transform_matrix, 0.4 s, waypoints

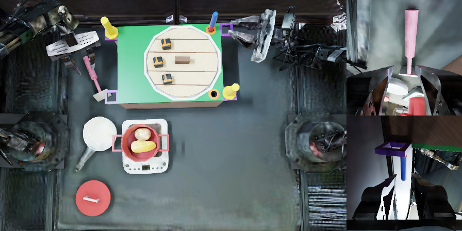R 329 -173 178, 25 96 16, -97 25 1, 22. L 239 302 79, -41 -3 -91, 41 -90 -16, 35. Camera -1 0 851, 11 1 -99, 0 -100 -1
right matrix: 0.033 -0.968 0.249 0.329 0.156 0.251 0.955 -0.173 -0.987 0.007 0.159 0.178; gripper: 0.022
left matrix: 0.816 0.406 -0.412 0.239 0.434 -0.900 -0.027 0.302 -0.382 -0.157 -0.911 0.079; gripper: 0.035

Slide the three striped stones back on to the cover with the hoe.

right matrix: 0.030 -0.969 0.246 0.329 0.167 0.248 0.954 -0.172 -0.986 0.012 0.169 0.177; gripper: 0.023
left matrix: 0.819 0.416 -0.396 0.243 0.441 -0.897 -0.031 0.301 -0.368 -0.149 -0.918 0.085; gripper: 0.037
